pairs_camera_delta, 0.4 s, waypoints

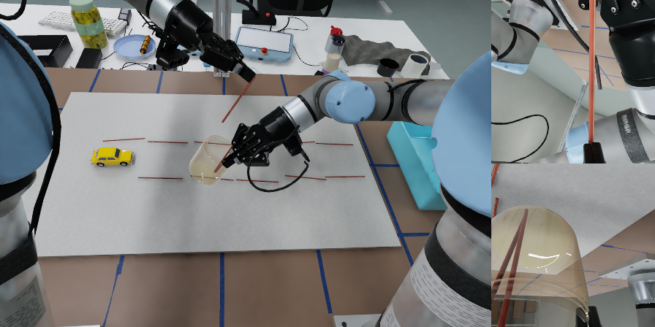R -41 -3 687, -82 57 12, 43 73 -54, 4. L 5 -173 567, 77 63 3, 34 -44 83, 2. Camera 711, 7 -61 -79

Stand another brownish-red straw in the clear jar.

R: position x=+0 y=+0 z=+0 rotation rx=+0.0 ry=+0.0 rz=+0.1 grip=-4 | L: position x=-37 y=+60 z=+73 rotation rx=+2.1 ry=+5.8 rz=-3.7 grip=-2
